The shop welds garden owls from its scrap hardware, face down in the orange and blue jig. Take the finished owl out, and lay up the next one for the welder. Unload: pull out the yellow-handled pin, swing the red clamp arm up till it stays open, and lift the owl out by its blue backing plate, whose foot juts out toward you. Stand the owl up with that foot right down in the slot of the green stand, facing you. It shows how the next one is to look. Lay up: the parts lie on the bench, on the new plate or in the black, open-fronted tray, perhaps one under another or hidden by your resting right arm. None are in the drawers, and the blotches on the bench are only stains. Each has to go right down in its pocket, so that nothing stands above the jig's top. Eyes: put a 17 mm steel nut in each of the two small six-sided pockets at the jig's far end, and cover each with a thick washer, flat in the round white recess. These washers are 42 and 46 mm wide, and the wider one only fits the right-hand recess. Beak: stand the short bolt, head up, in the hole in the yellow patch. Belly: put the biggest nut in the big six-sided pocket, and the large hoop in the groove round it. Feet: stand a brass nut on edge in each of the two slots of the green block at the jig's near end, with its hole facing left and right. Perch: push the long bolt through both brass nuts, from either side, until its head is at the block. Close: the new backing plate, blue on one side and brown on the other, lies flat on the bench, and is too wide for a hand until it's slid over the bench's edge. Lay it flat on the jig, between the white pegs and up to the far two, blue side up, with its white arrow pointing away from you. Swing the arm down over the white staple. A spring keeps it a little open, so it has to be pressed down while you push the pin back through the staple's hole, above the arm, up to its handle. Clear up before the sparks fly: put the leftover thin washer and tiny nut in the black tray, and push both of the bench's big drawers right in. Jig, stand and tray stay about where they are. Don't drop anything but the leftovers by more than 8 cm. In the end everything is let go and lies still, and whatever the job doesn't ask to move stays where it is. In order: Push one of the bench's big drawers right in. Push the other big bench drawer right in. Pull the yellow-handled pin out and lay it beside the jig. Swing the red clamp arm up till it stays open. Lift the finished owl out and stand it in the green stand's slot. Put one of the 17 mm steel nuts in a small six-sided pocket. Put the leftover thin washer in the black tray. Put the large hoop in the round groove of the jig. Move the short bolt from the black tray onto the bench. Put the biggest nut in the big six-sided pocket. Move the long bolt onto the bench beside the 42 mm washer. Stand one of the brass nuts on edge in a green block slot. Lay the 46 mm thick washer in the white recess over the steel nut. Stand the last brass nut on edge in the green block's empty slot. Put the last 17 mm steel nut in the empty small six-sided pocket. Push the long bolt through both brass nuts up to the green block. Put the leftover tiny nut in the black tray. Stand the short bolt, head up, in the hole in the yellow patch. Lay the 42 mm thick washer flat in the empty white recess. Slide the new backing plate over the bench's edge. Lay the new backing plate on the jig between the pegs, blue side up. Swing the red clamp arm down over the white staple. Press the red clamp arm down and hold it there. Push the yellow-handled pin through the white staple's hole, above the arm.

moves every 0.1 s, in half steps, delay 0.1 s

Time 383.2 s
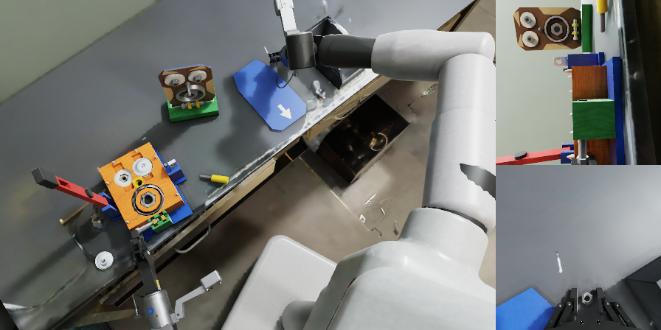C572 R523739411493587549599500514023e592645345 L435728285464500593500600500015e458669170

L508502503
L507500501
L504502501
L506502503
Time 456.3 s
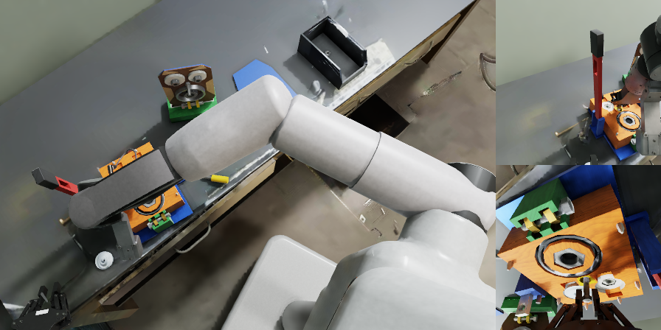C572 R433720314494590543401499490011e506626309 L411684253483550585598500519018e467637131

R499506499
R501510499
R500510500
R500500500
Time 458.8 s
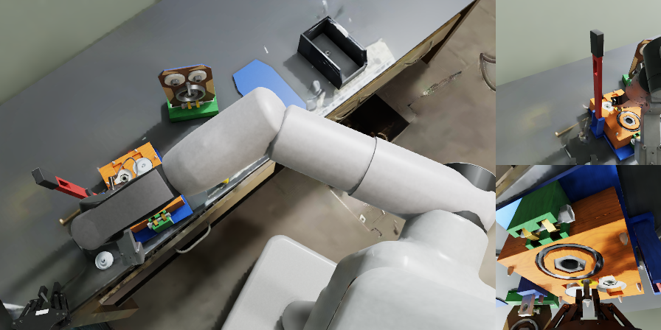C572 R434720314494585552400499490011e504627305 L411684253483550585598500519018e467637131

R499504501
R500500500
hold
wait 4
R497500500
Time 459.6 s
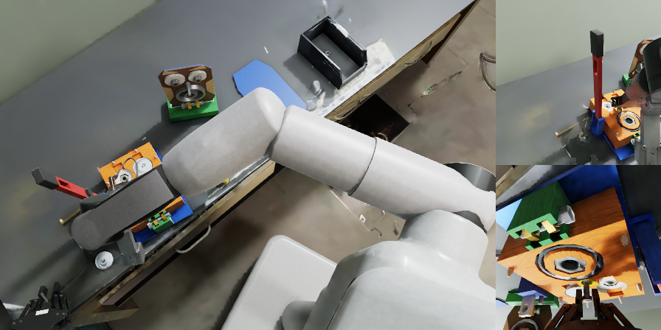C572 R434720314494585552400499490011e504627305 L411684253483550585598500519018e467637131

hold
hold
R497504500
R497508500
R497506500
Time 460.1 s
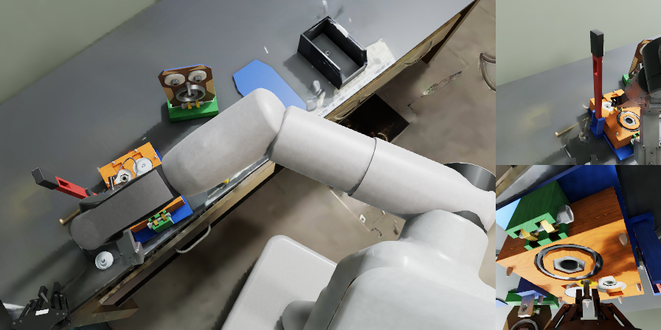C572 R433720314494585552400499491011e504627304 L411684253483550585598500519018e467637131

R497502500
R499500499
hold
R497500500
R497498500
hold
R500500500
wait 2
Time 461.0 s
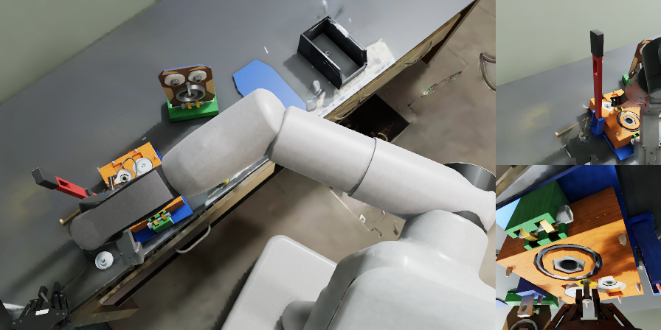C572 R433720314494585552400499490011e504627304 L411684253483550585598500519018e467637131

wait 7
R501500499
hold
hold
R500500497
R500504497
R500506497
R500506497
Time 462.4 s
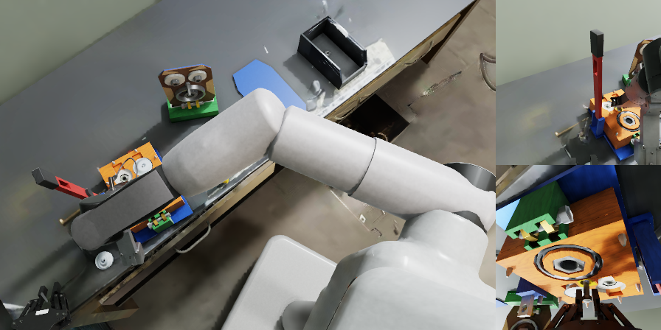C572 R433720313494585552400499490011e504627304 L411684253483550585598500519018e467637131

R500506497
R500504497
R501502496
R501500496
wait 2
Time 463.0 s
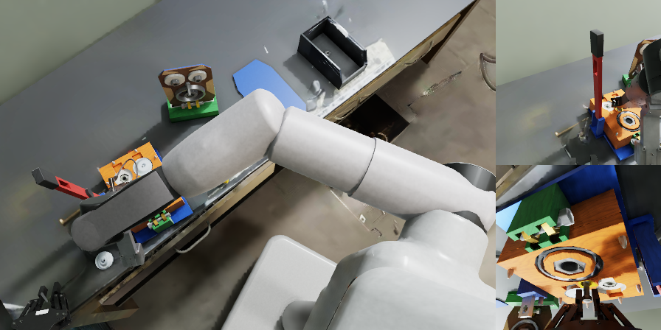C572 R434721313494585552400499490011e504627304 L411684253483550585598500519018e467637131

R500502500
R500506500
R500508500
R500500500
R500500500
hold
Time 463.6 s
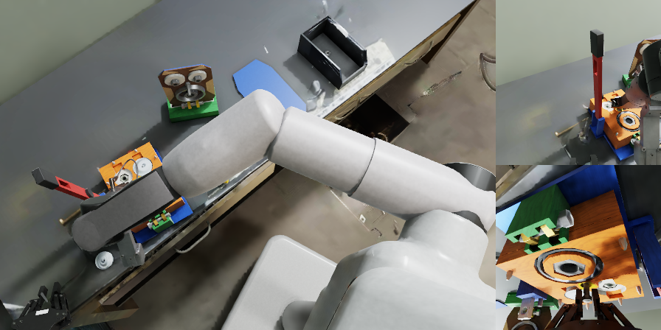C572 R433721313494585552400499490011e504627305 L411684253483550585598500519018e467637131

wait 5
R501502501496500499490
R501502501490500498490
R500502503487500498490
R500502503487500498490
R500504503487502498490
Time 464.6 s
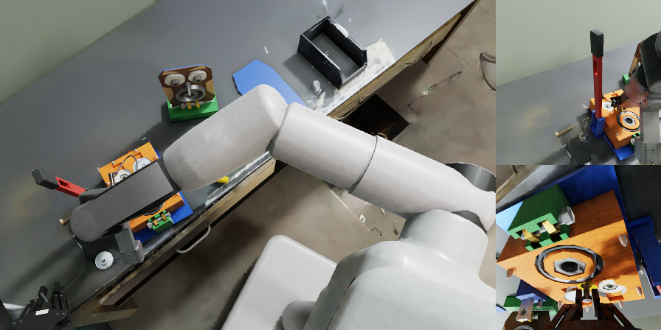C572 R433721313495589546401499490011e505627307 L411684253483550585598500519018e467637131

R500504503487500498490
R500506503489500500490
R500506503490500498490
R499506501
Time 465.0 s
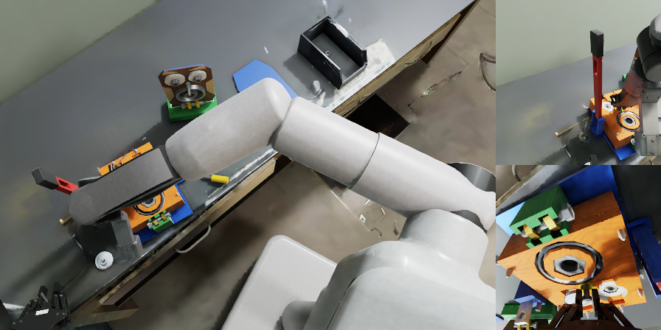C572 R433722314495592539401500490011e506628309 L411684253483550585598500519018e467637131

R500506500
Re497494494
Re497492494
hold
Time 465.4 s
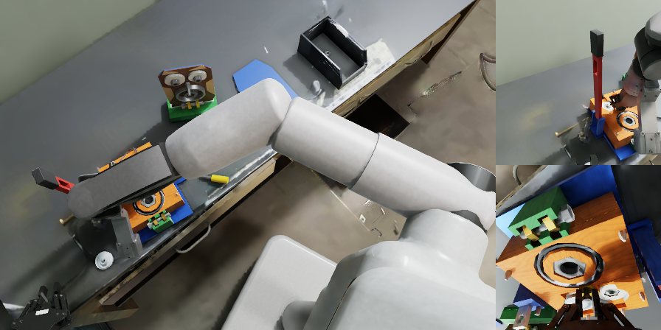C572 R433723314496592538400500490011e506628309 L411684253483550585598500519018e467637131

hold
hold
R500498500500500500514
R500498500500500500509
R500498500500500500506
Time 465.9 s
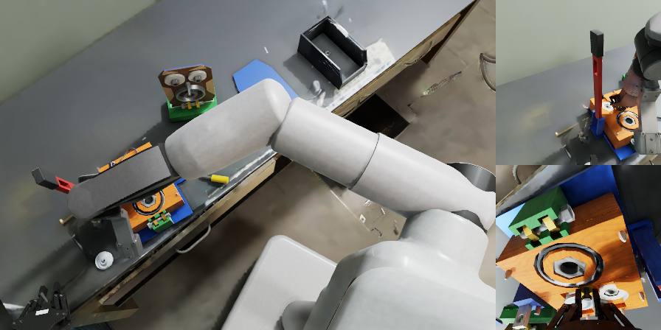C572 R433723314496592538400500490019e505627309 L411684253483550585598500519018e467637131

hold
hold
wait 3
R500484500
R500466500
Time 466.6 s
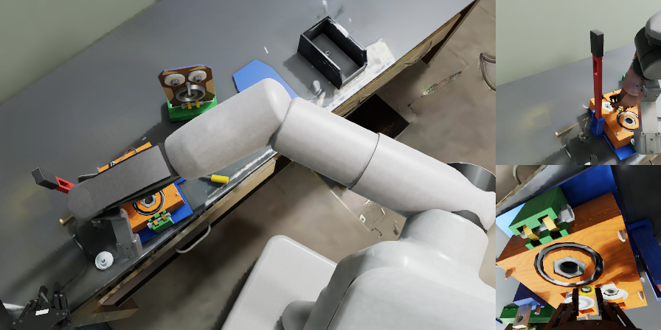C572 R434722314496592538401500490020e506626309 L411684253483550585598500519018e467637131

R497462500499502501500
R497466497
R504478479487510510500
R510488462477518517500
